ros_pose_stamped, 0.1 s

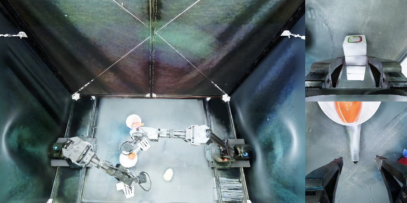R 43 71 80, -9 10 -99, 76 65 0, 55. L -201 159 26, -6 19 -98, -96 -29 0, 36. Camera -226 7 1235, 45 -1 -89, 0 -100 2
right_pose: {position: {x: 0.0425, y: 0.0708, z: 0.0797}, orientation: {x: -0.417, y: -0.906, z: -0.027, w: 0.060}}
right_gripper: {position: 0.0555}
left_pose: {position: {x: -0.2008, y: 0.1589, z: 0.0256}, orientation: {x: -0.800, y: 0.591, z: 0.080, w: 0.060}}
left_gripper: {position: 0.0362}

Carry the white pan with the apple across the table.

right_pose: {position: {x: 0.0355, y: 0.0696, z: 0.0768}, orientation: {x: -0.401, y: -0.913, z: -0.030, w: 0.063}}
right_gripper: {position: 0.0540}
left_pose: {position: {x: -0.2040, y: 0.1607, z: 0.0244}, orientation: {x: -0.797, y: 0.595, z: 0.083, w: 0.061}}
left_gripper: {position: 0.0000}
